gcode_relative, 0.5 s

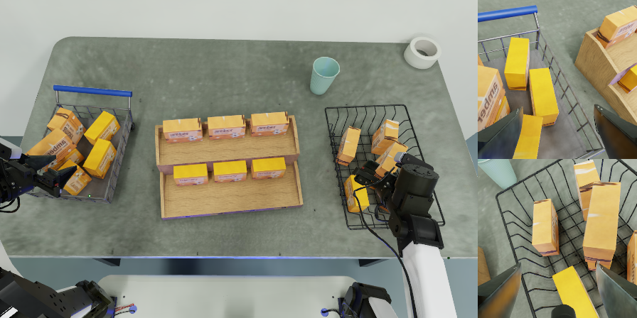R 300 -353 171, 74 -11 -66, -36 -89 -26, 62. L 293 380 207, 66 -44 -61, -46 -88 14, 63. Camera -10 1 883, 43 -2 -90, 0 -100 3

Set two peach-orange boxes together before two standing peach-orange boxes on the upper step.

T1 G91 G1 X23.1 Y-35.8 Z-5.7 A-5.0 B9.5 C-6.8 S62.0
T2 G91 G1 X28.9 Y51.2 Z-0.1 A8.4 B5.6 C-5.6 S62.2
